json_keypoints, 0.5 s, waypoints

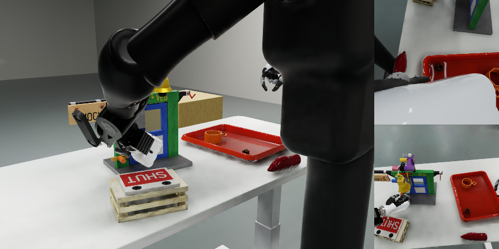R 350 -262 216, -1 65 -76, 100 1 0, 22, tips -29 107 192, -37 160 215, -42 112 160, -63 117 152, -84 123 145. L 466 204 65, 92 10 -38, -13 -84 -52, 30, tips 22 118 189, 24 185 198, 32 129 148, 54 134 141, 75 138 136. Camera -334 658 391, 74 -62 -25, -64 -77 0
{"right": {"points": [350.5, -339.3, 307.2, 328.7, -261.8, 215.7, 370.8, -261.2, 215.9], "thumb": [-29.0, 106.6, 192.0], "index": [-37.1, 160.1, 214.8], "middle": [-42.2, 112.4, 160.4], "ring": [-63.0, 117.2, 152.1], "little": [-83.8, 122.6, 145.1]}, "left": {"points": [355.6, 192.2, 110.3, 462.7, 183.0, 51.5, 469.0, 225.3, 77.8], "thumb": [22.4, 117.9, 188.6], "index": [23.6, 184.6, 198.1], "middle": [32.2, 129.2, 147.6], "ring": [53.9, 133.8, 141.5], "little": [75.3, 137.8, 135.7]}}

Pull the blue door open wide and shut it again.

{"right": {"points": [350.4, -339.2, 307.0, 326.6, -261.8, 215.4, 372.9, -261.1, 215.6], "thumb": [-29.0, 107.3, 191.8], "index": [-37.2, 160.0, 214.8]}, "left": {"points": [347.8, 205.4, 107.6, 460.4, 186.3, 61.4, 470.7, 214.7, 109.1], "thumb": [22.5, 118.3, 188.5], "index": [23.6, 183.8, 198.1]}}
